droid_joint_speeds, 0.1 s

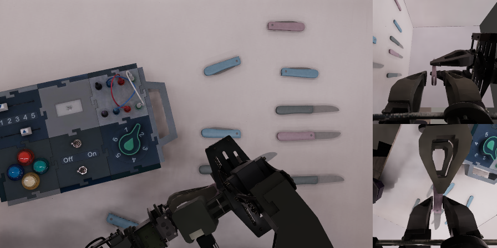R joints 30 -8 32 -2 67 -87, 253 -148 200, 0 0 -100, 88 48 0, 19. L joints -60 23 52 1 -76 90, 236 -112 199, 50 -87 0, 1 1 100, 29. Camera 301 -4 844, 8 -11 -99, -4 -99 11

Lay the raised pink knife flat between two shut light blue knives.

[-0.32, 0.07, -0.06, 0.00, -0.03, -0.34, 1.00, -0.03, -0.01, 0.10, -0.03, -0.07, 0.01, 0.36]
